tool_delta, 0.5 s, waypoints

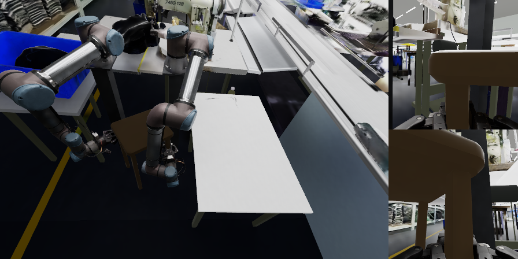R -79 1071 764, -21 -18 96, 98 2 21, 34. L -420 1026 790, 68 6 73, 74 -4 -68, 31. Camera 724, 9 76 64, 99 -11 0

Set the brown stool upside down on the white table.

R629481357507448513466 L579631380509460464469
